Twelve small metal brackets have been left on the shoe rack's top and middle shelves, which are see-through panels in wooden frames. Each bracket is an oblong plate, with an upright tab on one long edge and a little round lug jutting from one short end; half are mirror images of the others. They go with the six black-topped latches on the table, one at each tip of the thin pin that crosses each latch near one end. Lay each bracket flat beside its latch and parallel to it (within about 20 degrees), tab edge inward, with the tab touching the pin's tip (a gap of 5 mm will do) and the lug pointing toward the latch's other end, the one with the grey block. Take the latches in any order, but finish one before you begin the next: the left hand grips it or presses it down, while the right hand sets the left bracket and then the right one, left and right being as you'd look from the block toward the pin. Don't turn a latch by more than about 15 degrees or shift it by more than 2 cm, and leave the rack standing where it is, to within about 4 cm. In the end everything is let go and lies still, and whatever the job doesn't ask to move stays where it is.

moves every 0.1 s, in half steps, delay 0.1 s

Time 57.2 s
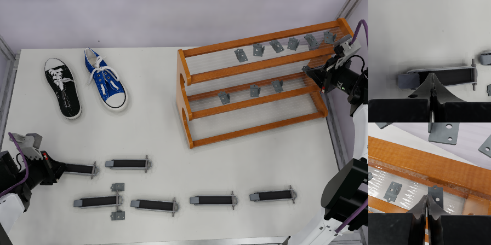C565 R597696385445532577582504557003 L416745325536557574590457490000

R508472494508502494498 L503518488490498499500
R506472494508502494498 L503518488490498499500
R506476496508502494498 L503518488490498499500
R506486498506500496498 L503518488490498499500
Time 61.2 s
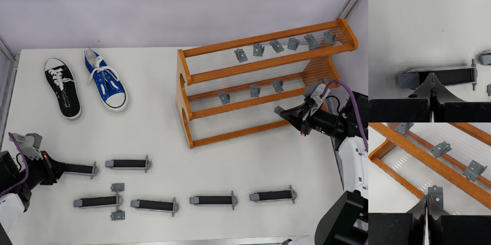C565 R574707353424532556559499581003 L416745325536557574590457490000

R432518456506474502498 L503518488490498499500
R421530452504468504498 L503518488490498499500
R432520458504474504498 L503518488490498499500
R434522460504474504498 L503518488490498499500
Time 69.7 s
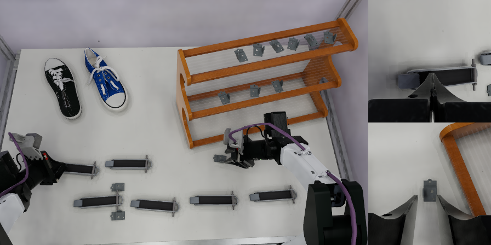C565 R538739331419557512512496599031 L416745325536557574590457490000

R496534494 L503518488490498499500
R496530492494500500500 L503518486490498499500
R497530490492500500500 L503518486490498499500
R499530490492500500500 L503518486490498499500
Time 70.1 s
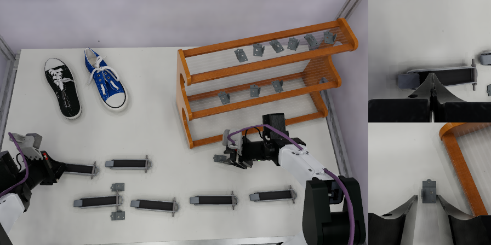C565 R538742331419557513512495599031 L416745325536557574590457490000

R499530488492500500500 L503518488490498499500
R497530486490498499500 L503518488490498499500
R497526488492498500500 L503518486490498499500
R497520490492498500500 L503518486490498499500
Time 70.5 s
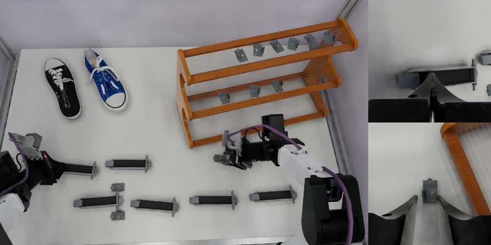C565 R538743331419557512512496599031 L416745325536557574590457490000

R499516490494500500500 L503518486490498499500
R497514490 L503518486490498499500
R499514490 L503518488490498499500
R498514492 L503518488490498499500
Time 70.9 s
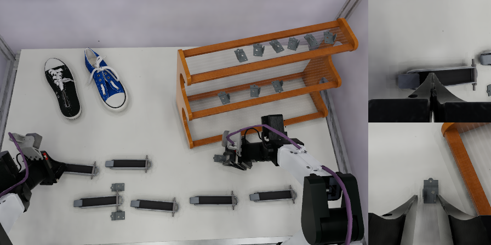C565 R538744331419557512512497599031 L416745325536557574590457490000

R498512494 L503518486490498499500
R498508496 L503518486490498499500
R498502498 L503518488490498499500
L503518488490498499500
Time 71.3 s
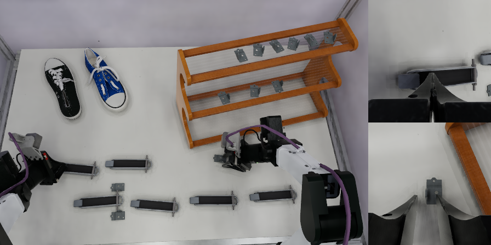C565 R538746330419558510512499599031 L416745325536557574590457490000

L503518486490498499500
L503518486490498499500
L503518488490498499500
R500498500500500500469 L503518488490498499500
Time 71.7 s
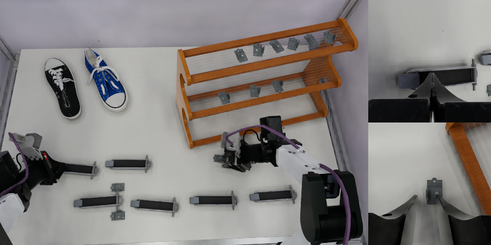C565 R537746330419557510512499599031 L416745325536557574590457490000

R500498500500500500469 L503518488490498499500
R500498500500500500480 L503518486490498499500
L503518488490498499500
L503518488490498499500
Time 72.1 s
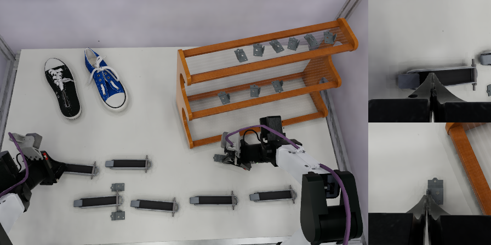C565 R537746329419557510512500599002 L416745325536557574590457490000

L503518486490498499500
R500490500 L503518486490498499500
R500480500 L503518486490498499500
R502464500 L503518488490498499500
R502448502 L503518488490498499500
R506430506 L503518486490498499500
R509420511506500500499 L503518486490498499500
R510428507 L503518486490498499500
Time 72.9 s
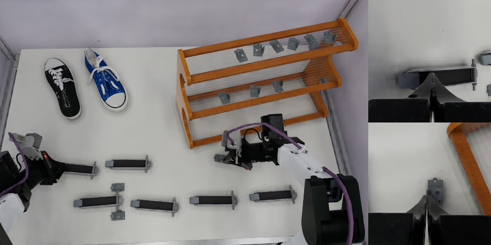C565 R538741329419558509512501599002 L416745325536557574590457490000

R512440503 L503518488490498499500
R510460499 L503518488490498499500
R508472500 L503518488490498499500
R508478504 L503518488490498499500
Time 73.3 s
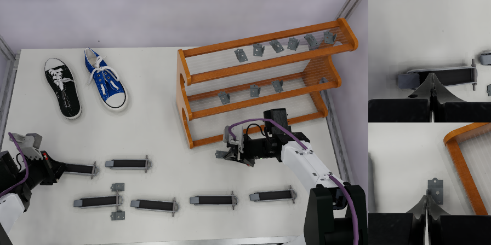C565 R538735329419558509512502599003 L416745325536557574590457490000

R507478510508500500499 L503518488490498499500
R507478512510500503499 L503518488490498499500
R507478514510500503498 L503518486490498499500
R505480512508500502499 L503518486490498499500
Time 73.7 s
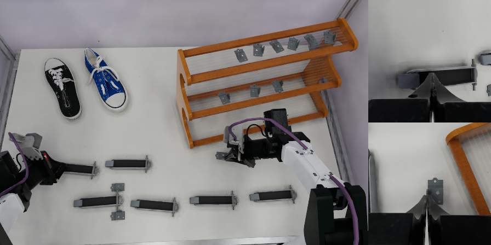C565 R538735328419558509512502599003 L416745325536557574590457490000

R501484510506500502499 L503518486490498499500
R498492502 L503518488490498499500
L503518488490498499500
L503518486490498499500
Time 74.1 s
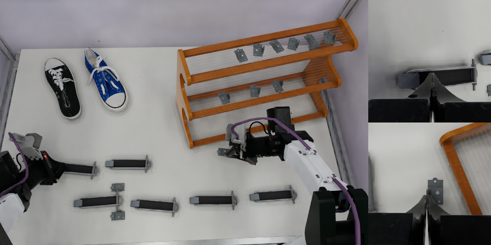C565 R539732330419558511512498599003 L416745325536557574590457490000

L503518486490498499500
L503518488490498499500
L503518488490498499500
L503518488490498499500
L503518486490498499500
R500502496 L503518486490498499500
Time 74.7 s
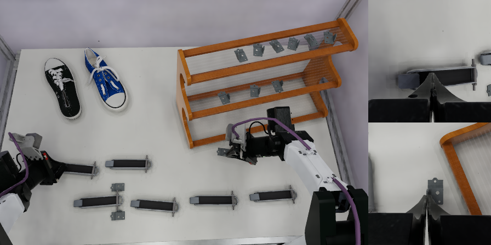C565 R539732330419557511512498599003 L416745325536557574590457490000

R500502496 L503518486490498499500
R500502498 L503518488490498499500
R482498499 L503518486490498499500
R464494500496502498498 L503518486490498499500
R438488501494502496499 L503518486490498499500
R418484506494502494498 L503518488490498499500
R429486512496504492499 L503518486490498499500
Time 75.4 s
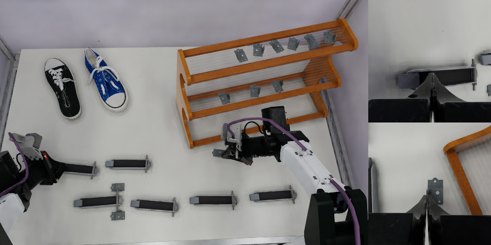C565 R533731328418556508511502599003 L416745325536557574590457490000

R431484522500508492498 L503518488490498499500
R428480530504508492498 L503518488490498499500
R416480527504508492498 L503518486490498499500
R434484528506508492499 L503518488490498499500
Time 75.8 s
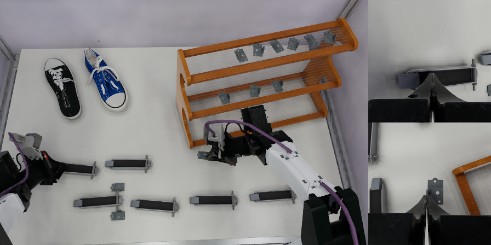C565 R521729326418557504508506599003 L416745325536557574590457490000

R434492530504508492498 L503518488490498499500
R430498532504510492499 L503518486490498499500
R412498531504506492498 L503518488490498499500
R426500528504506492499 L503518486490498499500
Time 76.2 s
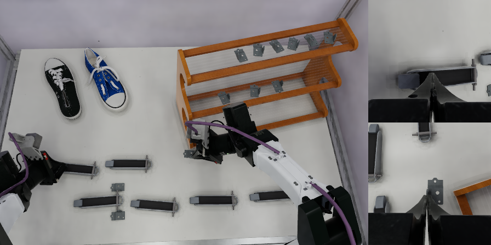C565 R511726326419558502507506600003 L416745325536557574590457490000

R426500532506508494498 L503518486490498499500
R424500534506510494498 L503518488490498499500
R408500533506510494498 L503518486490498499500
R422500532508508496498 L503518488490498499500
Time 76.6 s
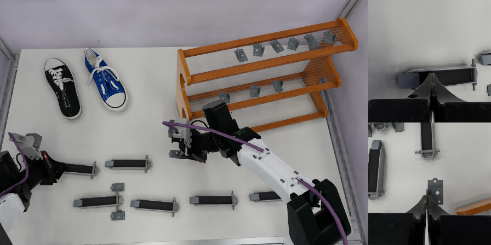C565 R499725326419559500506507600003 L416745325536557574590457490000

R422500532508510496498 L503518486490498499500
R422500536508512496498 L503518486490498499500
R404498537508510496498 L503518488490498499500
R418500532508508498498 L503518488490498499500
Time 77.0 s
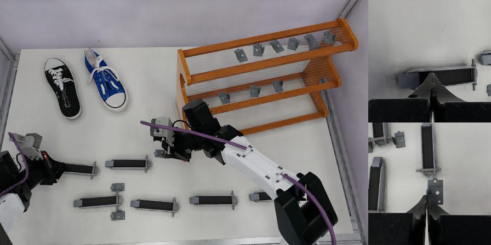C565 R488725326420560500505508600003 L416745325536557574590457490000

R418502532508510498499 L503518486490498499500
R418504534508512498498 L503518486490498499500
R400500537510512501498 L503518488490498499500
R416502531510510501498 L503518488490498499500
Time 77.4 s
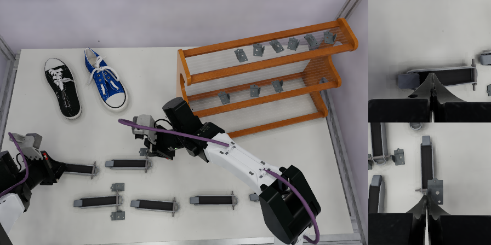C565 R477725327420560499505508600003 L416745325536557574590457490000

R416506527510510501498 L503518486490498499500
R414508531510512501498 L503518486490498499500
R398508536510512503498 L503518486490498499500
R414510529510510503498 L503518488490498499500
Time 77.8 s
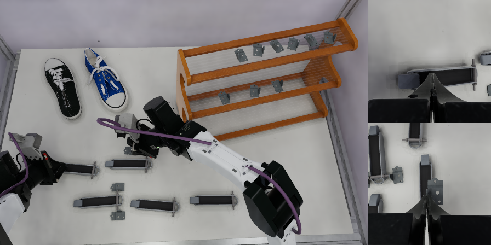C565 R466725328420560499505508600003 L416745325536557574590457490000

R417516521510510503498 L503518488490498499500
R417520521510510503499 L503518486490498499500
R406516527512510505498 L503518488490498499500
R419516524512510505498 L503518488490498499500
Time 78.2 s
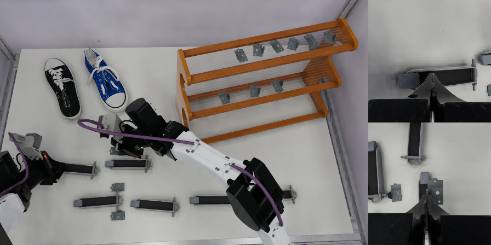C565 R455728329419559499505508600003 L416745325536557574590457490000

R433522518510510503498 L503518488490498499500
R445520519510512503498 L503518486490498499500
R445516523510512505499 L503518486490498499500
R449518521510510505498 L503518488490498499500
